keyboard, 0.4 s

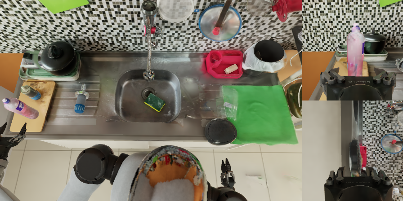R 375 1007 47, 1 14 99, 0 -99 14, 54. L -659 895 220, 1 26 97, 100 0 -1, 93. Camera 1139, 0 94 35, 100 0 0

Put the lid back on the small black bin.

R> d1 f2 w25
